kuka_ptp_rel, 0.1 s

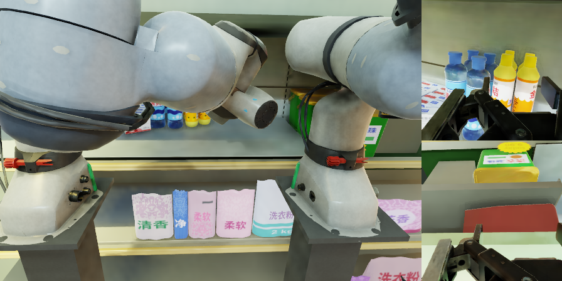R joints -16 -93 -34 -155 -23 95 -27, 141 -517 411, 50 -2 -86, 1 100 -1, 88. L joints 23 -82 -106 -143 20 139 52, 352 -36 222, 93 35 9, 34 -93 11, 66. Camera -533 0 369, 92 -6 -38, -5 -100 2

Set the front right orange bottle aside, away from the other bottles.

L: PTP_REL {A1 2.83, A2 -1.01, A3 -0.13, A4 1.55, A5 0.79, A6 1.07, A7 -0.52}
L: GRIP(65.7)
